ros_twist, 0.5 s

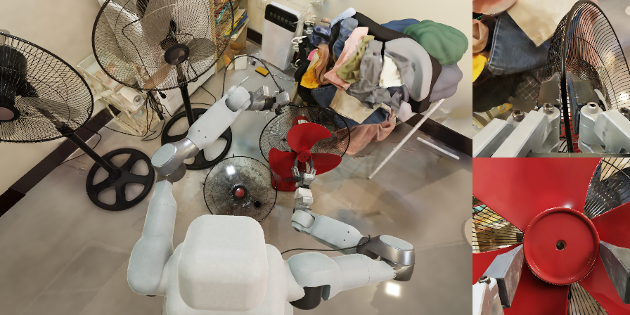R 525 -329 452, 99 -8 7, -8 -100 0, 63. L 686 -268 621, 22 -89 -40, -97 -14 -21, 7. Camera -2 -15 1505, 44 0 -90, 4 -100 1

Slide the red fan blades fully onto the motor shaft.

right_twist: {linear: {x: 0.036, y: -0.002, z: -0.006}, angular: {x: 0.00, y: 0.01, z: 0.00}}
right_gripper: {position: 0.051}
left_twist: {linear: {x: 0.000, y: 0.000, z: 0.000}, angular: {x: 0.00, y: 0.00, z: 0.00}}
left_gripper: {position: 0.000}
